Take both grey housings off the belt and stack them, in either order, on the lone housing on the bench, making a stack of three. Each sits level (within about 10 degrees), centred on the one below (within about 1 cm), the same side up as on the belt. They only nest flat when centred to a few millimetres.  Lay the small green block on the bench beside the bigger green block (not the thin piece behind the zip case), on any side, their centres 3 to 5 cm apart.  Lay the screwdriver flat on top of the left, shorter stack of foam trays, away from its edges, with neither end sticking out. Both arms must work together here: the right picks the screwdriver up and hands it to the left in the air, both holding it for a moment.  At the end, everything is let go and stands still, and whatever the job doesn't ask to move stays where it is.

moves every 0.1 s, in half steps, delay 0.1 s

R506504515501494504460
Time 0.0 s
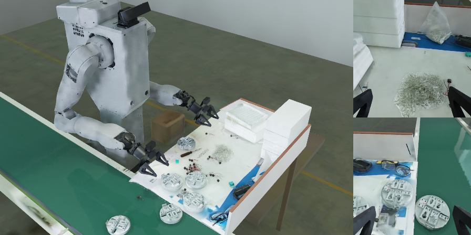C535 R482795568577533445442501419089e355789664 L551800671578536448445498417089e416789755

R510510532501488509460
R524518566500472517468 L501496502
R530524586498462526488
R533532606498454533500
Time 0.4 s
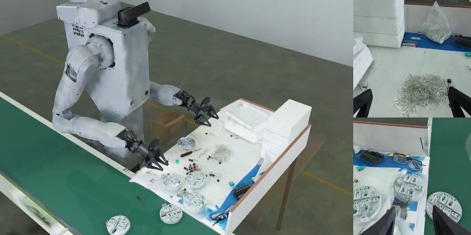C535 R487798581581543460457497410042e352789658 L551800671577536448445498417089e416789755

R535532612498452533500
R542526614497448531500
R541524610495450532500
R542526607495450532500
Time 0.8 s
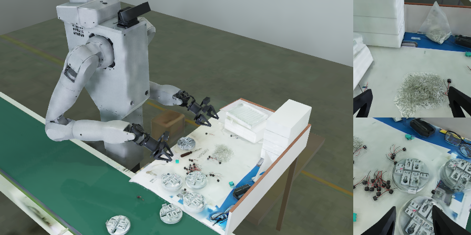C535 R494805604579560487489493401042e349789644 L551800671577536448445498417089e416789755

R544526603495450532500
R545532605495448535500
R552534622499448537500e637542615
R552540654505444543500e645536609
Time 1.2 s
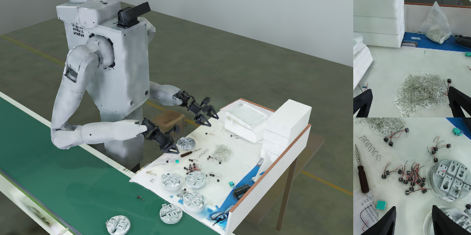C535 R501810623567574508523490403042e362794636 L551800671577536448445498417089e416789755

R555546666506438547500e651530569
R549542629502450538500e631522556
R539540597500462529500e601514552
R528536558500480517500e561506543
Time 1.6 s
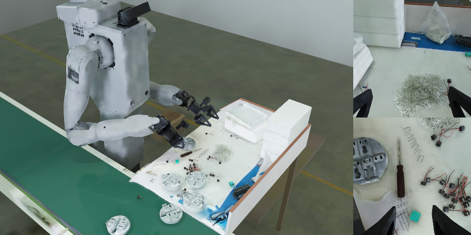C535 R506817641548584524547498412042e375797646 L551800671577536448445498417089e416789755

R516526520
R499524496
R493530490
R494524499
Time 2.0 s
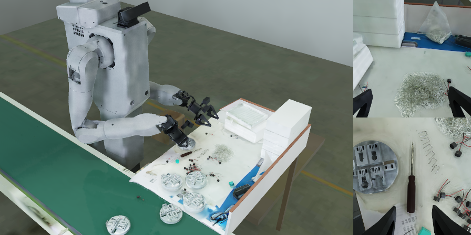C535 R510822646543586527552500415042e382797651 L551800671577536448445498417089e416789755

R496518501
R496512498
R499506498
R497504499
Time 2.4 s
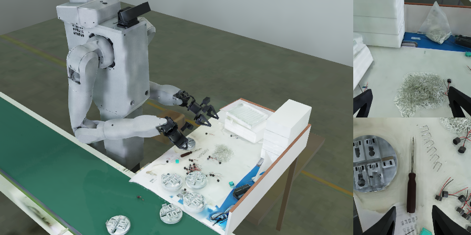C535 R509823646543586527552500415042e382797652 L551800671577536448445498417089e416789755

R497504499
R499506498
R497504499
R497504499
R497504499
R499504498
R499504498
R497504499
R499504498
R497504499
R497504499
R497504499
R499504498
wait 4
R500484500
R501468502
R503470501494478495500
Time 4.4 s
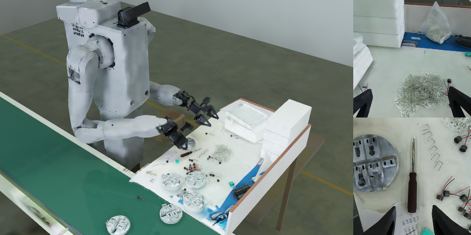C535 R509822647542587527552502415042e382797649 L551800671577536448445498417089e416789755

R506480498486458490500
R502492489480446489500e510504437
R501496487479440488500e513500430
R503498493479440488500
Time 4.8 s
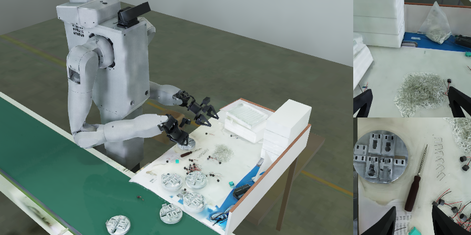C535 R509819647539586532578487439042e384798638 L551800671577536448445498417089e416789755

R501496497478438489500
R503498486477440487500
R504496488478438489500e529484393
R503498491479438490500e533480393
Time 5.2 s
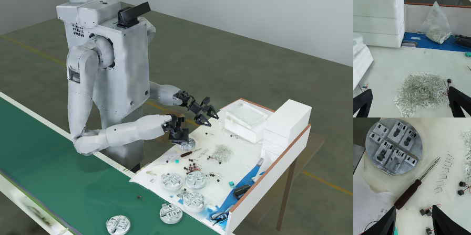C535 R509819649531588536595473482042e387796622 L551800671577536448445498417089e416789755

R504496485478438489500
R508496480477440487500
R507496488477438487500
R504498495478438489500e541468418
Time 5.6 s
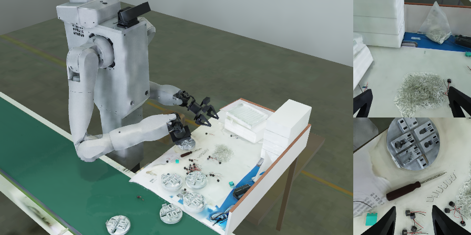C535 R510819649524590535591466525042e393793608 L551800671577536448445498417089e416789755

R504496492478440489500e543464417
R508496480477438487500
R511494480478440486500
R509494489478440486500
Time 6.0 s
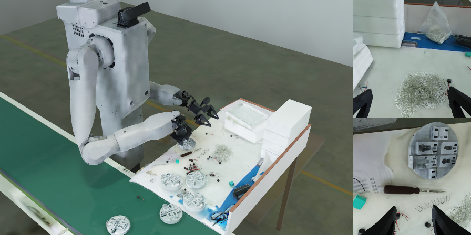C535 R510819649516594530562466571042e402786593 L551800671577536448445498417089e416789755

R507498495479438488500e544460441
R508498494479438488500e551452433
R513494484475438485500
R517492479474438484500
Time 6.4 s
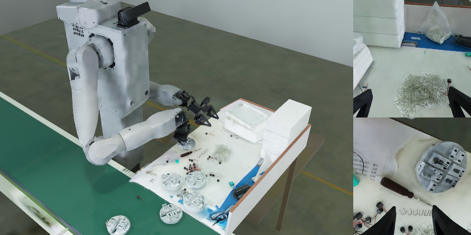C535 R509820651512596525527473592042e409781585 L551800671577536448445498417089e416789755

R512494489478438486500e559434433
R505498497480438489500e587386397
R508496487475430485500e623332372
R516492474470420482500e646298373
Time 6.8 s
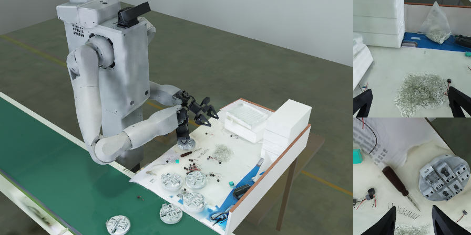C535 R509820653512597519491482598042e418771575 L551800671577536448445498417089e416789755

R514492474468410481500e665270380
R512500479469414483500e658284401
R512508479469422487500e648304423
R511518473473434489500e625332439
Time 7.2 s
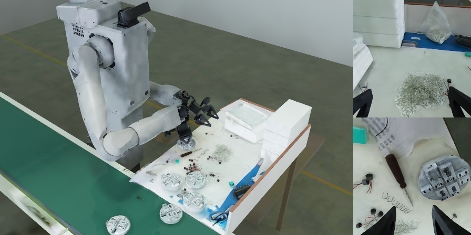C535 R511819653514598516474488596042e427760568 L551800671577536448445498417089e416789755

R511526470475444493500e605362455
R508532466479456495500e581390466
R508532466482470495500e557422478
R511522470488482496500e535452488
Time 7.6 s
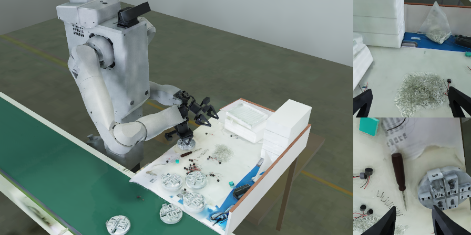C535 R511825652514598511451497587042e438747563 L551800671577536448445498417089e416789755

R516506484495496496500
R512498499
hold
R498504501
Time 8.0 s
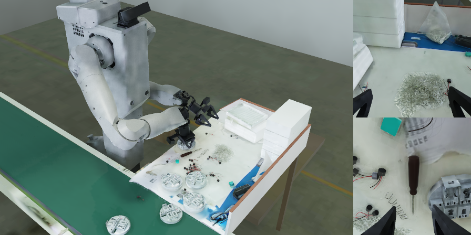C535 R513825650515598509449500586042e441742561 L551800671577536448445498417089e416789755

hold
hold
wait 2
R501516502
R503530501
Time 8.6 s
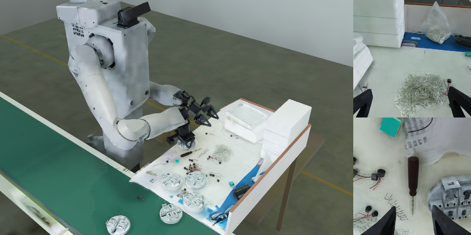C535 R514826650516598509449500586042e441743562 L551800671577536448445498417089e416789755

R503550501
R501560502
R501548502e491534518
R498530504e486532515
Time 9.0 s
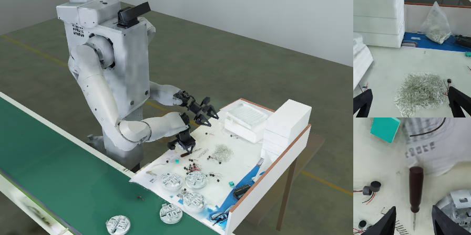C535 R514836649516598509449501586042e441746564 L551800671577536448445498417089e416789755

R496520505
R497518499
R502508496
hold
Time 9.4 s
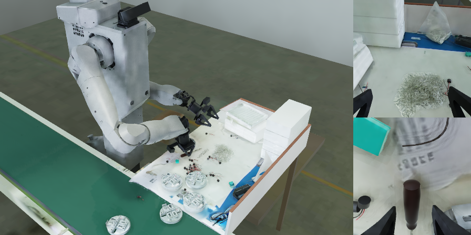C535 R513840650515598509449500586042e440750566 L551800671577536448445498417089e416789755

hold
hold
hold
R503498501500500500465
R501500502500500500465
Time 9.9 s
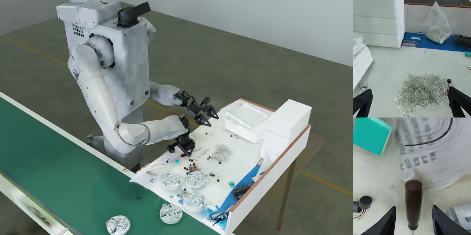C535 R514840650515598509449500586034e440750566 L551800671577536448445498417089e416789755

R500500500500500500480
R502500499500500500492
R502500499500500500492
R500500500500500500492
R501482497
R501464497
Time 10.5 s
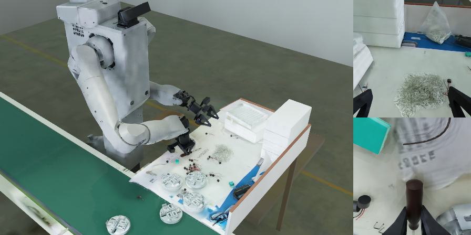C535 R514840650515598509449500586016e440750566 L551800671577536448445498417089e416789755

R500456500506520501490
R507454495513540498490 Le509500516
R499470496519554499490 Le510500518
R480488499522560504490
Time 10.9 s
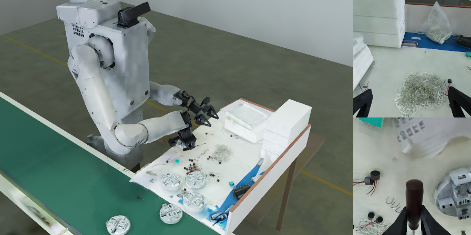C535 R517829650520597513472493596016e435752565 L551800670577536448445498417089e416789756

R481490501524564503490
R487482499526564502490
R492478496524564500490e430548511
R491480494523564501490e432548517
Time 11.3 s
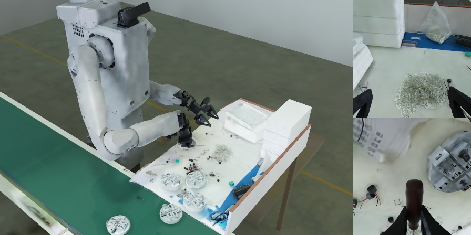C535 R516824650527594519517476596016e423759565 L551800671578536448445498417089e417789757

R486486500527566504490
R481488504527562504490 Le509500513
R486486497524562503490 Le509500513
R492480496523564501490
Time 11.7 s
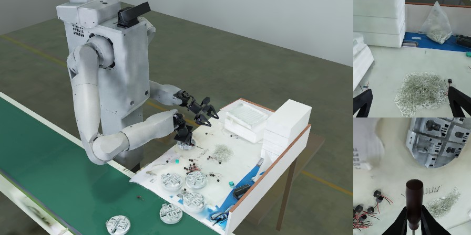C535 R516821649535591521554462575016e413766568 L552800671578536448445498416089e418789757

R492480496523564501490
R489484498526562502490
R489484498526562502490 L491498494496508501460
R491484494524562503490 L482496488493516500460
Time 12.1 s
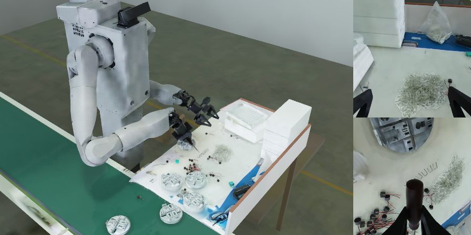C535 R516815646546587516583452529016e404774574 L551800670577535446444497417074e419788760

R492482498537552504490e446540545 L466494479488532501474
R494482499547542502490e435538547 L456494474485544503494
R493482497559540501490 L450492473484550501500
R487490499559536505490 L449492472481554501500
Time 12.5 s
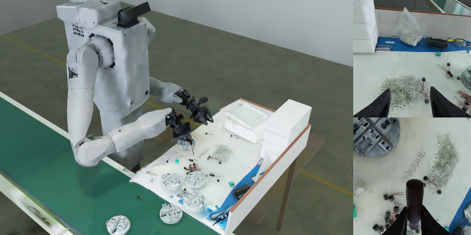C535 R517810644552582525586450487016e394780581 L542797664557528423422487438047e423786769

R487496499541524503490 L470500484490532500500
R492494498543524502490 L473500485490532500500
R494490502550526502490 L454492471482546502500
R497492495536520500490 L469496480488532501500
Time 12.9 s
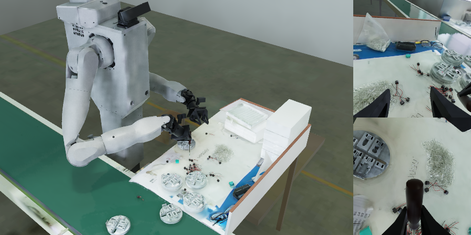C535 R518806642558571540580460455016e384785590 L531796658529517406408479468047e432784778

R489498505540520502490 L479494483489530498500
R494490502554528502490 L455488470481548501500
R502482489556534500490 L450490466481552501500
R492498503538520503490 L487496485492526498500
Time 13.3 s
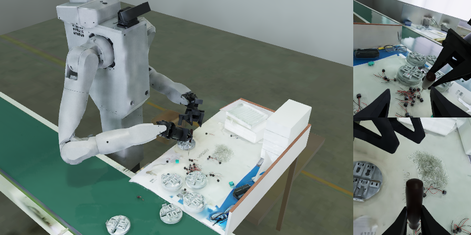C535 R518802639567556549569479431015e376789601 L523794653500506400403477498047e442784781

R494496509543520502490 L487494485490524500500
R498486501552526501490 L475494485491526501500
R504482488552532498490 L480498485493522500500
R496496505540520502490 L498496494497508499500
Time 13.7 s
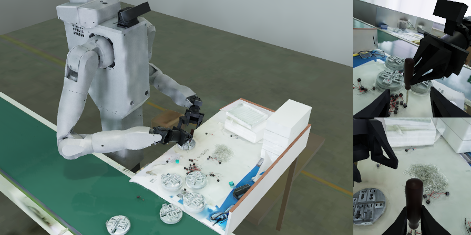C535 R518799637574542552557500418016e371793614 L519793651486500401404476513047e449785781

R495498511528512502490 L504498499
R499496503514506500490 L503500501
R503496493
hold
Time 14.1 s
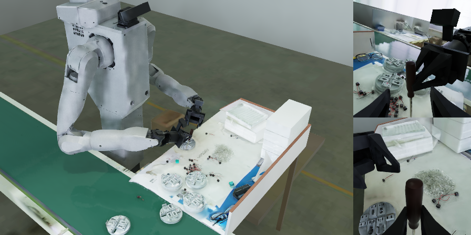C535 R517799639578534553551515415016e368794625 L520792650484499401404478515047e452786780

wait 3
L496500483
L495498465
L493496444
L495492433
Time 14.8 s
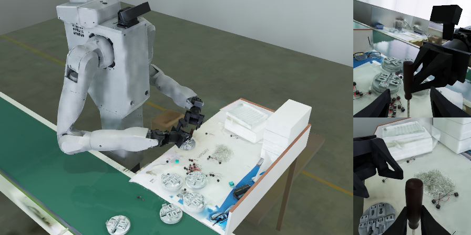C535 R517799639578533553551515415015e368794625 L518793645484500401404477516047e453787778

L497492446
L500494464
L504498485499500498460
L504500495500500500460
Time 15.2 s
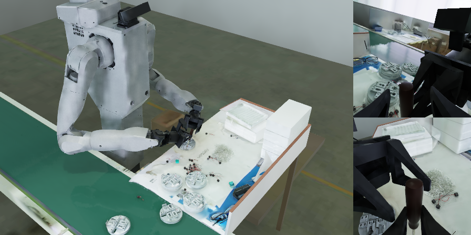C535 R517799639578533553551515415015e368794625 L517792637484499401404477516039e454790772

L502500499500500500474
L499498498500500500492
L500500500500500500492
L502500499500500500492
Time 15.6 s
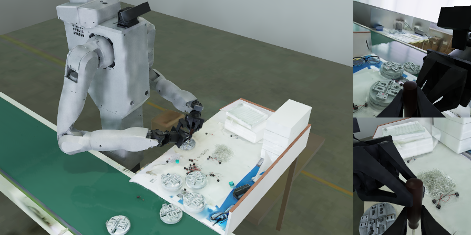C535 R517799639578533553551515415016e368794625 L518792637484500401404477515015e454790772

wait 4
R500500500500500500526
R500500500500500500526
R500500500498500501519
hold
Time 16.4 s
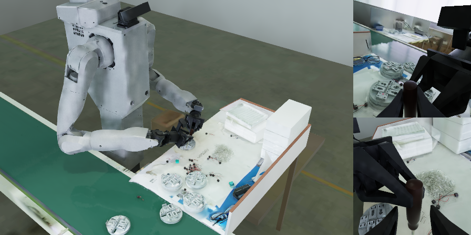C535 R517799639578533553551515415040e368794625 L518792637484500401404477515015e454790772

hold
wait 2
R492498496 L513498515
R487494492 L528498530
R478494489497498499500 L552498551507508488490
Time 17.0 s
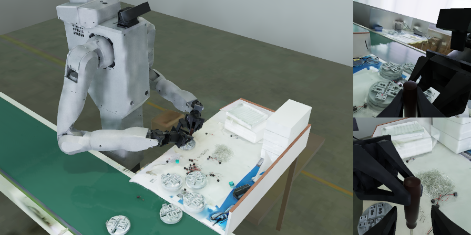C535 R517799638578534552551514415040e368794624 L519791638484499401404477516015e456789772

R471498486495494503500 L565500567512518479490
R467510491480480509500 L570496566519524468490
R478510493481484508500 L552494544515518473490
R484508487474480508500 L545496542516524470490
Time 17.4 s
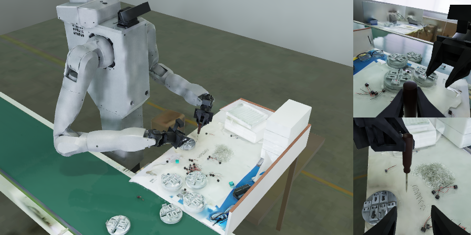C535 R511800636572542555558508419040e365792616 L532791651472513405404491527015e471784780

R492504491483486507500 L529498531512520479490
R482514498474474511500 L547502543517522471490
R490510490478484507500 L538496534511516478490
R484516494471474510500 L553496546517524469490
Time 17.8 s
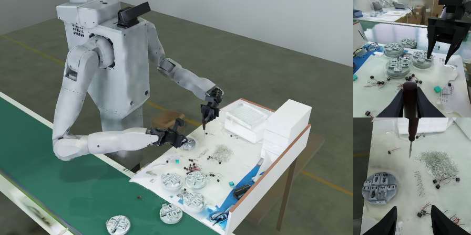C535 R508803637560555557569501427040e368788603 L537791657460526412409502542015e485777784

R481524486460468515500 L563496561523534460490
R475532495453458520500 L577496573529540451490
R483532478446458517500e571452391 L592482575527538448490
R483536478443454520500e582448397 L586484572527538450490
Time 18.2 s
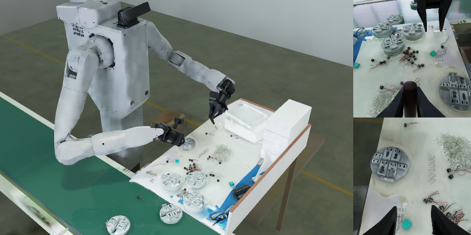C535 R505808637543573552583491444040e376783589 L549790671450553431427518566015e502766788

R479544483439450525500e595448406 L577492571526538453490
R479548480435446525500e608448414 L576492569524538454490
R484550477430442526500e622446424 L577494571526538453490e568412521
R486554473424438528500e637444431 L580494571526538453490e563406525
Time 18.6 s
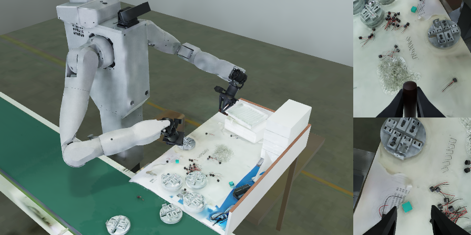C535 R501814638524589540594489468040e388777578 L562791684455578456456523587015e516753790

R491554472424438528500e645444442 L590492582527542448490e555408523
R495554472423438529500e651444452 L598488586529542446490
R502546474434448524500e634450462 L589484577527538450490
R506540477446458517500e613454471 L577494571526538453490e519440521
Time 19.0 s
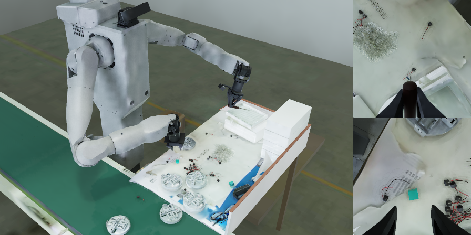C535 R498821637508598520599494490040e400773572 L577791698474595481487516598015e523740793

R509534477462472512500e582464478 L564508565523536460490e513442525
R511528480477484506500e551476487 L562506566523532463490
R514514488493496500500 L549510547511516478490
R507508495 L521526524504504495490
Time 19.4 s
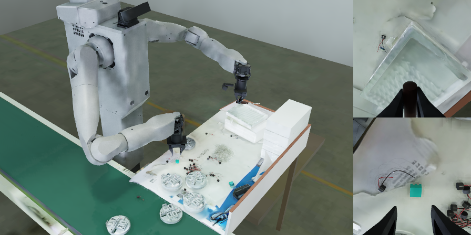C535 R500827634501600501600499506040e412768569 L591793711501600501514499599015e525733796

R496510498 L503524512e502490503
R496506501 L496516505e502488503
R496506501
R496506501 L514484503
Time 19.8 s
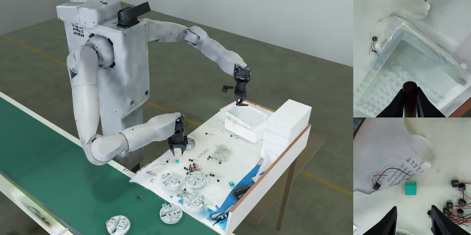C535 R500827634501600501600499506040e413768569 L590798712498600501514499599015e525732797

R496506501 L508492504
R494504502 L502498503
R494504502
R496504501 L502500503
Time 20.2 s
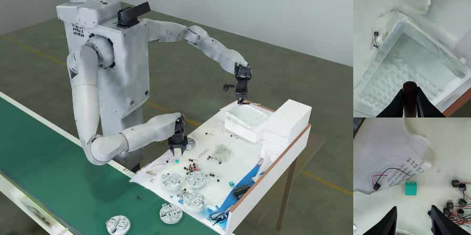C535 R500828634501600501600499506040e412768570 L592796712500600501514499599015e525732797

R497502502
R496504501
R497504499
R496502501
R496502501
R497502502
R497502502
R497502502
R497502502
R497502502
R496502501
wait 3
R497522499498500501494 L493514497
R496544501500502500494 L488528496
R494552502 L484548494
R492548503 L482566495
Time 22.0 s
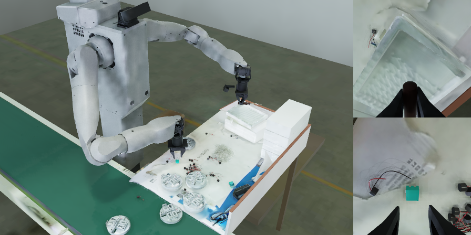C535 R499833633501600501600499505034e411769570 L592798712502600501513499599015e525732797

R499534503 L483556492e498514494
R505522504 L488540496e501504497
R504510502 L501518497
R502504503 L511506498
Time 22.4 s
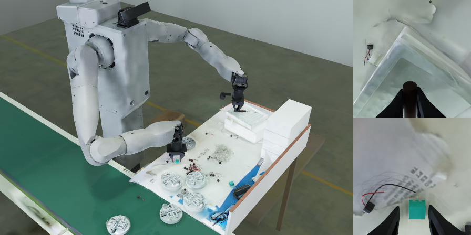C535 R499840633500600501600500505034e410771572 L588809711500600501514499599015e524735796

L502508499
R503500501 L498506497
R504500499 L497504495
R503500501 L497502495
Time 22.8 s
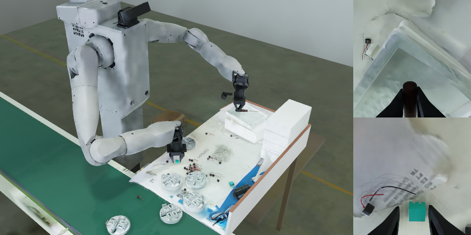C535 R499840633500600501600500505034e410771572 L590809712500600501514499599015e524735796

L496502498
L496504498
L497504499
hold
L498502497
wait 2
L496504498
R500500500498500501481 L496504498498502501523
R500500500500500500481 L499502498498502501523
R500498500500500500491 L497502499500500500518
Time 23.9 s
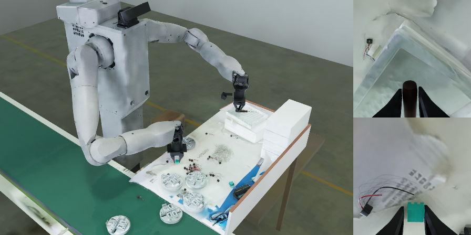C535 R499840634500600500600500505017e410771573 L589809711500600500514500599034e524735796

hold
hold
hold
R502498499500502500507
